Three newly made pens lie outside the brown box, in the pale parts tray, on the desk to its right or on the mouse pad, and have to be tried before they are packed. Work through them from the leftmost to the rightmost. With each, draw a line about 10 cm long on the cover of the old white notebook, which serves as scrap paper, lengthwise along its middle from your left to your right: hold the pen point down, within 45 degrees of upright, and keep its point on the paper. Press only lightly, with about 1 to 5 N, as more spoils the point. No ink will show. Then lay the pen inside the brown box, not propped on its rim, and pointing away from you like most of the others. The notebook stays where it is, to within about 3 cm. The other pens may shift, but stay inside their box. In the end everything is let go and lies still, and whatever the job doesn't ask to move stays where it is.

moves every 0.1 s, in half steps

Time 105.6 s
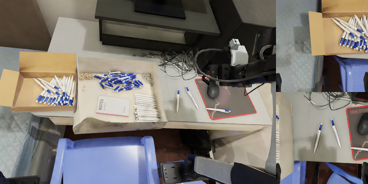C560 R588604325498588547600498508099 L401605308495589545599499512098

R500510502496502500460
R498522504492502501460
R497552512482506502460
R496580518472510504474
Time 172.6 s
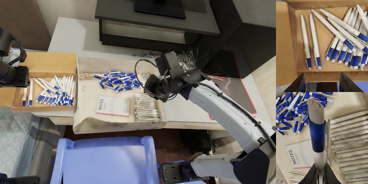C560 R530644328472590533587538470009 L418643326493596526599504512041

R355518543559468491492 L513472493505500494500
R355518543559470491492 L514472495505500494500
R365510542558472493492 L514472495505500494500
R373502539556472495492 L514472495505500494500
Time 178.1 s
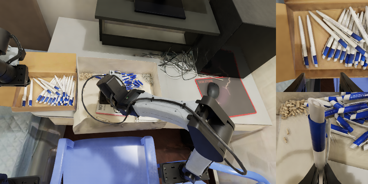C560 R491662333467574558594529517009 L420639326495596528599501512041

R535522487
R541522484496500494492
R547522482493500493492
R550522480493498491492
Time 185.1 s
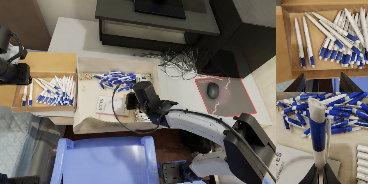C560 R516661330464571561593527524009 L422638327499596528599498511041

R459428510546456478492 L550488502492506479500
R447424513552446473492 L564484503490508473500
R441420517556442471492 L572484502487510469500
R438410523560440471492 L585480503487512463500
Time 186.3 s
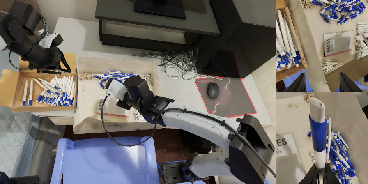C560 R504649330451560563533446577009 L458627334549586511587451496041

R430428508557434467492 L580476497483512463500
R430430504555434467492 L572478496483510465500
R432432504553436467492 L566478494483510467500
R436436503550440472492 L560480493485508471500
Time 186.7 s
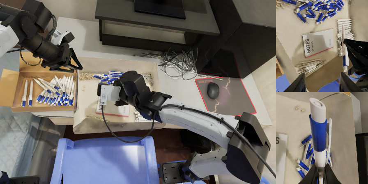C560 R498644331446559560496427568009 L469624336561579504579439494041

R440438501548444474492 L556482493488508473500
R444444499542448480492 L547488492488508477500
R448446498539454483492 L544490494488508479500
R452448500531460489492 L536496497489506485500
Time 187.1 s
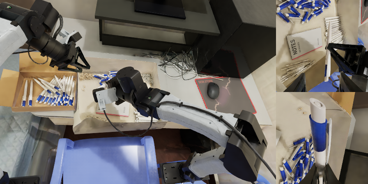C560 R495642332443559557469420552009 L475623336568573499573432493041

R454448500528466494492 L532500493489506487500
R458452502522474500492 L523502492491504491500
R462454501518478504492 L517500490491504493500
R464456501513484509492 L511500493494502495500
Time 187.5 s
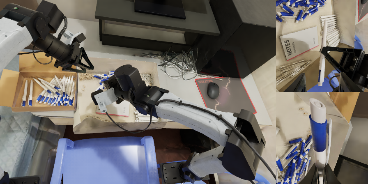C560 R493641332442560555458420543009 L478623336570572497571430493041

R466456501511488513492 L507500493494502495500
R466454503509490515492 L505500494494502495500
R466456503509492515492 L505500494494502495500
R466454503507492515492 L505500494494502495500
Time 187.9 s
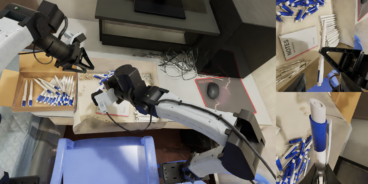C560 R493641332442560555456420541009 L478623336570572496571430494041

R466456503508492517492 L506500496494502495500
R468454505508494517492 L506500496496502494500
R468454505508494517492 L504500496
R468456505508494517492 L502500496
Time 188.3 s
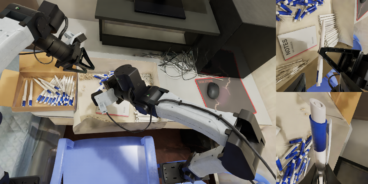C560 R493641331442560555456420541009 L479623336571571495570429494041

R468454505508494517492 L502500496
R468456505508494517492 L502500496
R468454505508494517492 L502500496
R468456505508494517492 L502500496
R468454505508494517492 L502500496
R468454505508494517492 L502500496
R468454505508494517492 L502502496
R468456505508494517492 L500502496
R468454505508494517492 L500502496
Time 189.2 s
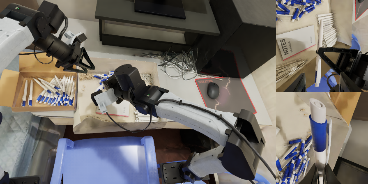C560 R493640331441560554456420541009 L479623336572570495569428494041

R470458505507494515492 L500504498
R472460504507494515492 L498504498
R472462504507496515492 L498504498
R474464504507496513492 L498504498
R474464504507496513492 L498504498
R474464506507496513492 L498504498
R474464506507496515492 L498504498
R476464506507496513492 L504510504498502500500
R476464506507496513492 L511514507498506502500
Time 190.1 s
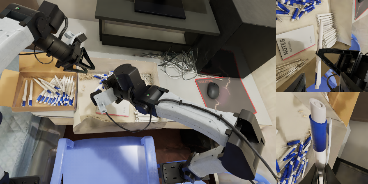C560 R492640331440559554457420541009 L479623336572570494569428495041

R476464506507496513492 L528526520496512502500
R476464506507496513492 L541532531498518502500
R476464506507496513492 L551538528496522502500
R478468506507496513492 L548542518494522503500
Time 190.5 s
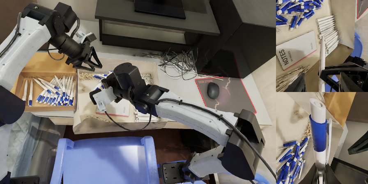C560 R491637332438557554459418539009 L486629343571570489569429489041

R484478503505498510492 L542540502494518503500
R490490501503498506492 L537538487492514503500
R494494501 L530530471492510503500
R496496500 L530522475498506502500
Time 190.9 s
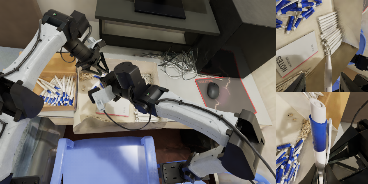C560 R489636332436554555461416538009 L492637342568570479570429489041

L526518480
L525492490512500497500
R498492502 L520478498518498496500
R500492502 L516474503516498497500
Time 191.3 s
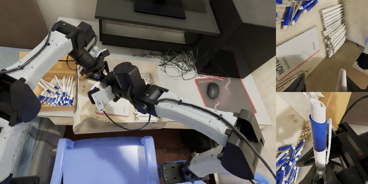C560 R489636332436555554460416538009 L495643338568570476570429489041

R500494504 L512474503514498497500
R502494504 L510476501512498499500
R502494504 L504476500508498499500
R502494504 L502470500508498499500
